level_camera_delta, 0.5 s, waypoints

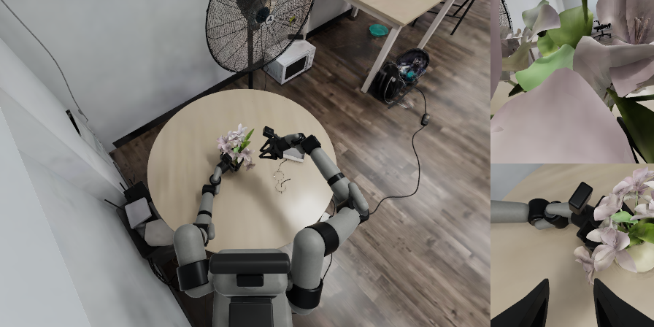R 51 975 595, -81 58 -5, 11 23 97, 36. L -56 1127 689, 74 -5 67, 66 22 -71, 69. Camera 1201, -2 87 49, 100 2 0

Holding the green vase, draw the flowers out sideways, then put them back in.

R495500503499499498501 L500506497498501501498
